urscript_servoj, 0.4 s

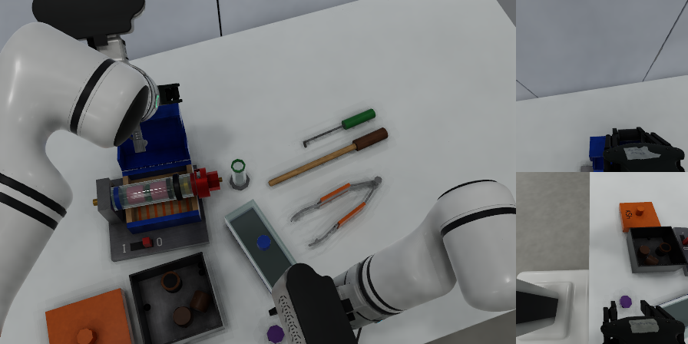R joints 46 96 -154 -98 -125 -49 169, 209 3 51, 1 42 -91, 100 -1 0, 41. L joints -62 -110 108 56 -27 -65 -37, 545 89 141, 53 -6 -85, -11 -99 0, 32. Camera 170 53 679, 38 -12 -92, -30 -95 0
servoj([0.8092, 1.6794, -2.6847, -1.7059, -2.1898, -0.8604, 2.9491]) # right
rq_move(85) # right
servoj([-1.0874, -1.9120, 1.8884, 0.9688, -0.4715, -1.1374, -0.6503]) # left
rq_move(124) # left

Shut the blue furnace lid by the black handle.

servoj([0.8022, 1.6892, -2.6916, -1.6861, -2.1963, -0.8488, 2.9429]) # right
rq_move(82) # right
servoj([-0.9242, -1.8676, 1.9564, 1.3800, -0.4247, -1.3553, -0.7833]) # left
rq_move(165) # left
